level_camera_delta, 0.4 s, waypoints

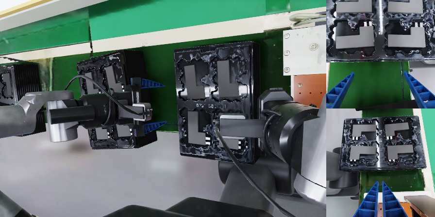R -125 596 -103, -50 86 -3, -6 0 100, 7. L -424 667 -111, 50 87 3, 7 0 -100, 101. Camera 781, -52 84 -15, 85 53 0

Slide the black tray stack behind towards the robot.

R496502501500500500499 L492480500500500500500
